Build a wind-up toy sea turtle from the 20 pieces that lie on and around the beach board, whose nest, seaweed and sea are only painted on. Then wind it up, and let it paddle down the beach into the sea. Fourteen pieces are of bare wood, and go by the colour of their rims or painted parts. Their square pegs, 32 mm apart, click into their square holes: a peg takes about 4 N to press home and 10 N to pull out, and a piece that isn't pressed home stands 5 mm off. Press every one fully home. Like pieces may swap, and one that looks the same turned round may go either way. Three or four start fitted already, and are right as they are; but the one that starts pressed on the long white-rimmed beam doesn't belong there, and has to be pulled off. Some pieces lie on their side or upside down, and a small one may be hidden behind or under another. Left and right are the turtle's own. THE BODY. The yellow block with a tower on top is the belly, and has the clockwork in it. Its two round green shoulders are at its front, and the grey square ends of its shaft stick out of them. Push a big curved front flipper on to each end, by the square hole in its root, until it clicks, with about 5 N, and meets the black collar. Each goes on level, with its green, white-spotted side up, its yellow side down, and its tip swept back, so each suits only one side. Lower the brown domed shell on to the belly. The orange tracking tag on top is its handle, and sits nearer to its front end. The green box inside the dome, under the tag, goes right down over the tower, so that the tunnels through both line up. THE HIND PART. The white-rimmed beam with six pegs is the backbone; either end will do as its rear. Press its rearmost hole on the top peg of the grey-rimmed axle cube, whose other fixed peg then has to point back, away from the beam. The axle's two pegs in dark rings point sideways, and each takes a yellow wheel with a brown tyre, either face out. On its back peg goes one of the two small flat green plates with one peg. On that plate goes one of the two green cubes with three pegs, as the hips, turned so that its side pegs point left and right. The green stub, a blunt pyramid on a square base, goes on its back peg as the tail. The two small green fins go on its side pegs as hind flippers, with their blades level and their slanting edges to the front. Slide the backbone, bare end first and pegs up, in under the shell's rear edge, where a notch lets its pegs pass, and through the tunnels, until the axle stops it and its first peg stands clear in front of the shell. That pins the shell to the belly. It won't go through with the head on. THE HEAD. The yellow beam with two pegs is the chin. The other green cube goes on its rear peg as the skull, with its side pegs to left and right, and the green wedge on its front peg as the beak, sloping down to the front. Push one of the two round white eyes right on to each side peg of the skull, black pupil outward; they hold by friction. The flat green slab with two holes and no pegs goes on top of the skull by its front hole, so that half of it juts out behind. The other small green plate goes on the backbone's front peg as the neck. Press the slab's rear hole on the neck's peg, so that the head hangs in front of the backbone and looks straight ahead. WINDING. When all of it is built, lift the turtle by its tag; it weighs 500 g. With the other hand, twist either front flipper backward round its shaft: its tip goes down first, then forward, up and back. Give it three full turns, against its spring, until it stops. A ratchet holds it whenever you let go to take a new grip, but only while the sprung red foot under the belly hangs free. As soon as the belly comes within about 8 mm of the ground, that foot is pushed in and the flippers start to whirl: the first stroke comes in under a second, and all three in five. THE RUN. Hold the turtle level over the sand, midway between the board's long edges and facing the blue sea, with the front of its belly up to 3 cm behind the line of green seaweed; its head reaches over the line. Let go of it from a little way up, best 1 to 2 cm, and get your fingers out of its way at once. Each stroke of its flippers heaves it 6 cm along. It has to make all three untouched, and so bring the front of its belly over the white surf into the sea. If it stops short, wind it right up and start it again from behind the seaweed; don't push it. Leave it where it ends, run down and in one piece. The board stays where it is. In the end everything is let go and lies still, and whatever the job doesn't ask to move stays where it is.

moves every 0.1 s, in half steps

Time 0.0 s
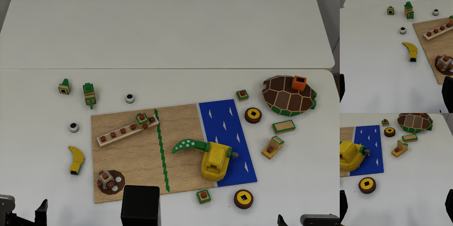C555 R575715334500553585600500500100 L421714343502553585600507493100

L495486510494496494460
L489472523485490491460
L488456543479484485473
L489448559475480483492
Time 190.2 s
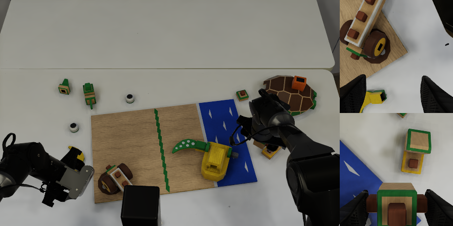C555 R567750402515597519579500439053 L446739364530594517457529414055

R546532495500528498490
R532534496500520498490
R522534497500512498490
R518534499498508498490
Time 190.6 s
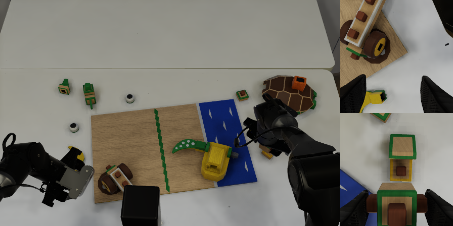C555 R570754401517597518573500431053 L446739364530594517457529414055

R516530499498508498490
R514524497498506498490
R512522497
R512524497
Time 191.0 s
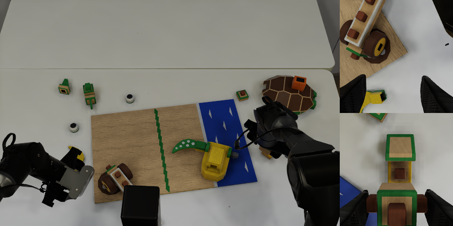C555 R571756401517597519571501430053 L446739364530594517457529414055

R512520497
R512516497
R510512497
R510512497
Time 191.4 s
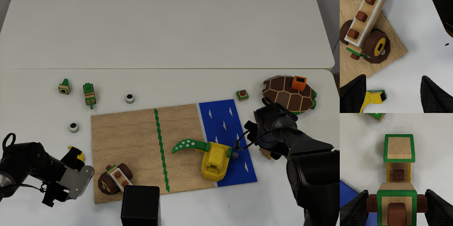C555 R572758401517597518571500430053 L446739364530594517457529414055

R506504498
R504498500
hold
hold
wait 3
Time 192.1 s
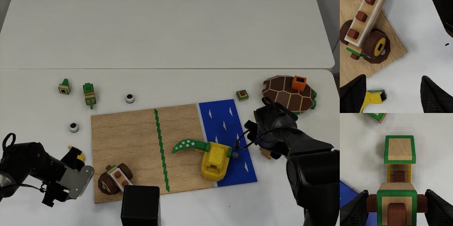C555 R572758402518597519571501429053 L446739364530594517457529414055

hold
hold
hold
hold
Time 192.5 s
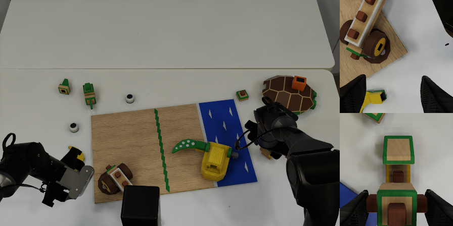C555 R572758402518597518571500429053 L446739364530594517457529414055

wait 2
R509504510492500492490
R517508519481500483490
R515516517481498483490
R508524508487498489490
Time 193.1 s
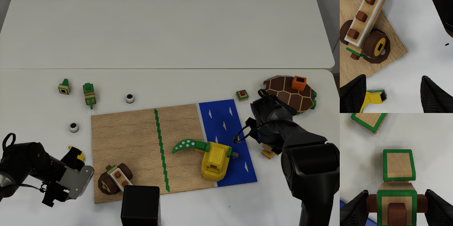C555 R575760405525596510570489429053 L446739364530594517457529414055

R502520500494498494490
R496514498
R494508500
R494508498
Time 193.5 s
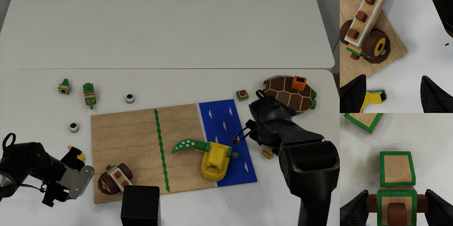C555 R576761404527596508570487430053 L446739364530594517457529414055

R494510498
R494512498
R496512496
R500510494500500502490
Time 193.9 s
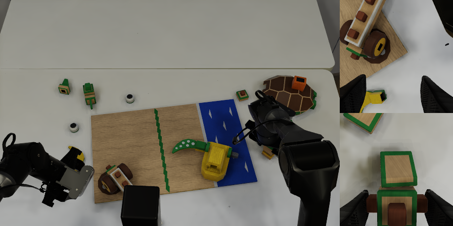C555 R575762404527596508570486430053 L446739364530594517457529414055

R504504496502498502490
R510500497
R512498497
R514496497
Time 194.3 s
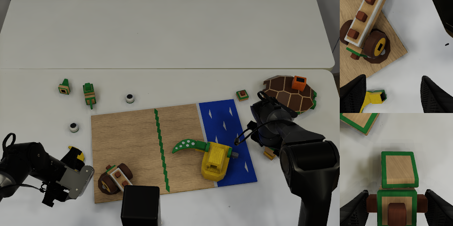C555 R577763404527596508569487429053 L446739364530594517457529414055

R506500498506498508490
R498502498513498513490
R492502500517498517490
R490502503517500517490
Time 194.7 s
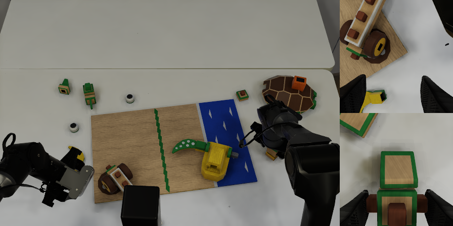C555 R578763404522597513570494429053 L446739364530594517457529414055

R486500505511500513490
R482498507504498508490
R484498505
R486498503
